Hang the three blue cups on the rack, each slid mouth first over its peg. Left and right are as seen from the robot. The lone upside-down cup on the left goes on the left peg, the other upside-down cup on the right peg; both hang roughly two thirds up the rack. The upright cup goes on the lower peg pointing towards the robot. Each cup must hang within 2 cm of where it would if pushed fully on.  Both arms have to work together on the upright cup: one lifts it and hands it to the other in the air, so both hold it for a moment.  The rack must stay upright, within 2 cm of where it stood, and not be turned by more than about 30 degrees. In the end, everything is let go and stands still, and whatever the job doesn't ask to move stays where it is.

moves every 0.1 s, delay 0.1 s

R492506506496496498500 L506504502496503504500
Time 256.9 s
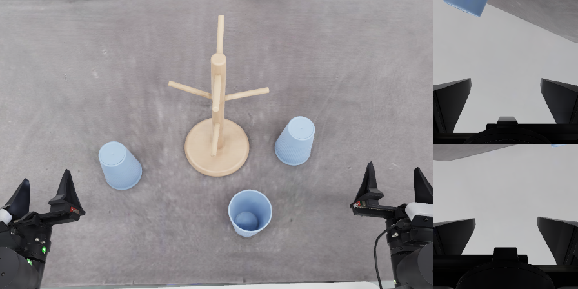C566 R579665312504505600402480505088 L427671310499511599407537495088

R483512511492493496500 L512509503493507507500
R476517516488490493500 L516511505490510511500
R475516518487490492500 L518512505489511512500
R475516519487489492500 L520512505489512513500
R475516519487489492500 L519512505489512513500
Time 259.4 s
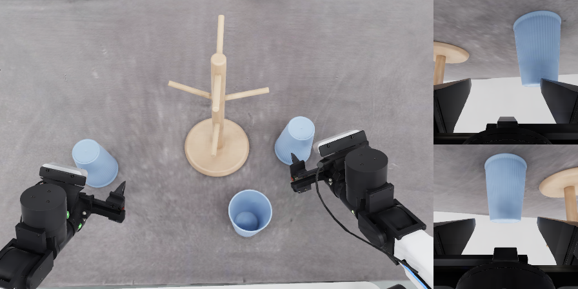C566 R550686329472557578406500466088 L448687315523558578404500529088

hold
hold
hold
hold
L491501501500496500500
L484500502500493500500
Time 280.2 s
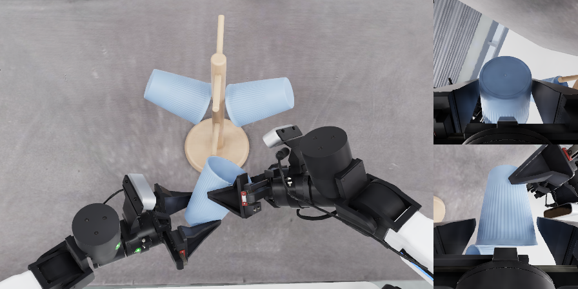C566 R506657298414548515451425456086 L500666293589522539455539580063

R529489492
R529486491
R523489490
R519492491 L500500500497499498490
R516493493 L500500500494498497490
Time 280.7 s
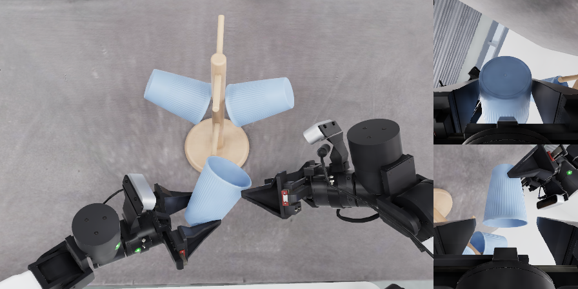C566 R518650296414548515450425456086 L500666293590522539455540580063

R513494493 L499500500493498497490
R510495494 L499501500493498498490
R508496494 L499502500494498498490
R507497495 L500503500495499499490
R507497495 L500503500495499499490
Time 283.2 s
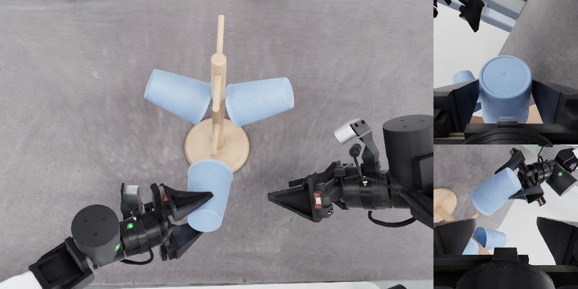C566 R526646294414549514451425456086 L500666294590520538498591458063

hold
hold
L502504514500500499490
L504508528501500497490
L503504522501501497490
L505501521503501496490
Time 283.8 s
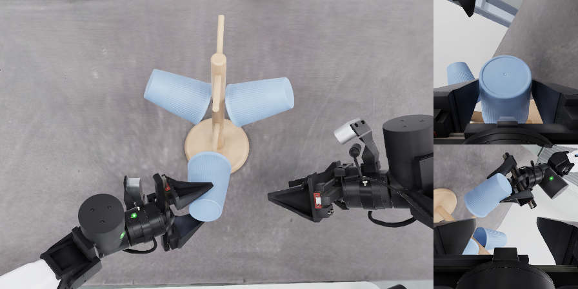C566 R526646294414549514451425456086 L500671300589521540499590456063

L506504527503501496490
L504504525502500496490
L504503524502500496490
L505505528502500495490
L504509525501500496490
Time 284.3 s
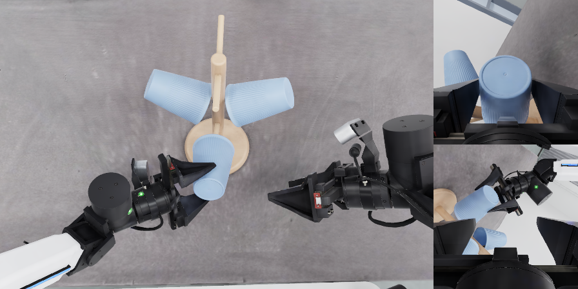C566 R526646294414549514451425456086 L502675311590517541503590456063

L503508517502500496490
L503503509502501497490
L501502506
L501501503500501499526
L501500502500501500526
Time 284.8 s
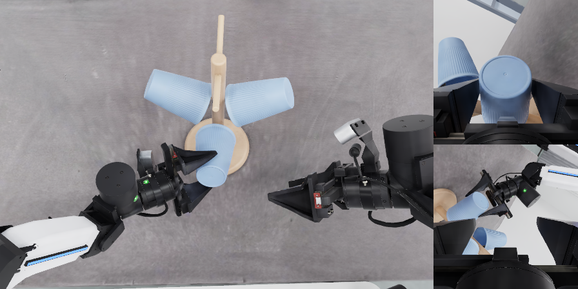C566 R526646294414549514451425456086 L503679318590513542506590458064

L501500501500501500522
L500500500
hold
hold
hold
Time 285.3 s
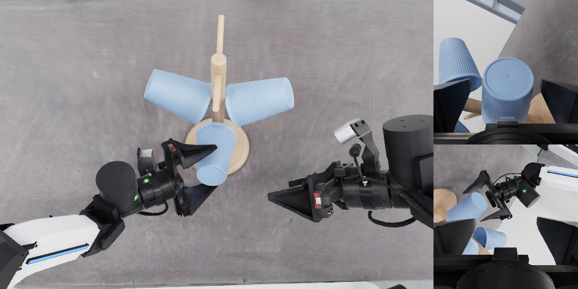C566 R526646294414549514451425456086 L503679318590513541506590458087

L488499495
L476497490
L470496486
L474497485
L478497487
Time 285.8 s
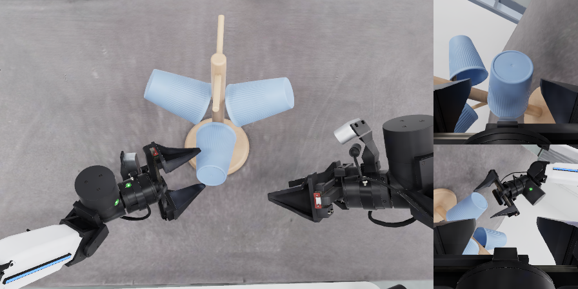C566 R526646294414549514451425456086 L494676315590512542507591459087

L485500491
L488500493
L490499493
L491498493
L492500494
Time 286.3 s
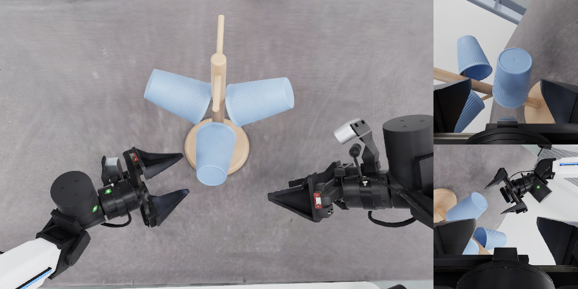C566 R526646294414549514451425456086 L488673312590512542507591459087

L493500495
L493500495
L493500495
L493500495
L496501497
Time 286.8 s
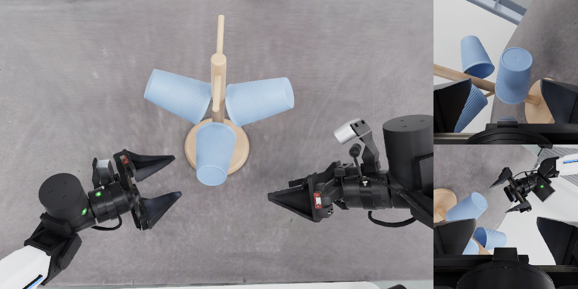C566 R526646294414549514451425456086 L484672310590512542507591458087

L499503498
L500503498
L500502499
L500502499
L500502499
L500502499
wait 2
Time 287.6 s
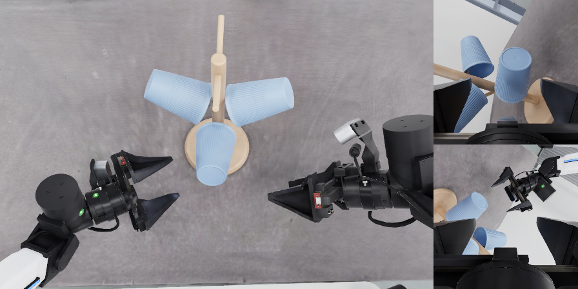C566 R526646294414549514451425456086 L484672309590513541507591458087

hold
hold
hold
hold
hold
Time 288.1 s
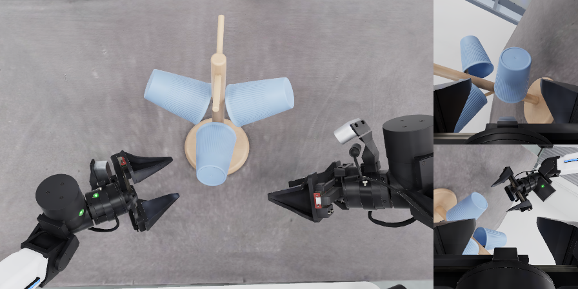C566 R526646294414549514451425456086 L484672309590513541506591458087

hold
hold
hold
hold
hold
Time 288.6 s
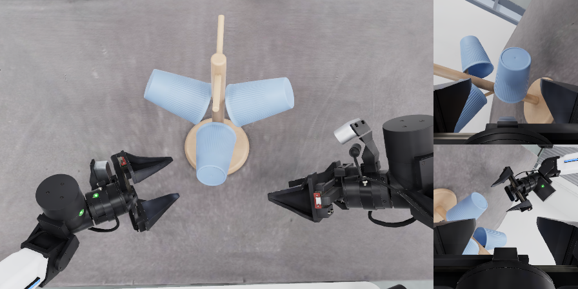C566 R526646294414549514451425456086 L484672309590513541506591458087

hold
hold
hold
hold
hold
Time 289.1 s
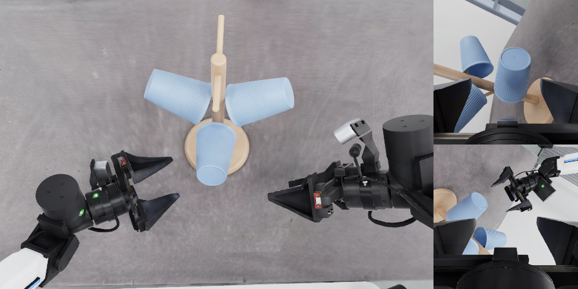C566 R526646294414549514451425456086 L484672309590513541506590458087

done
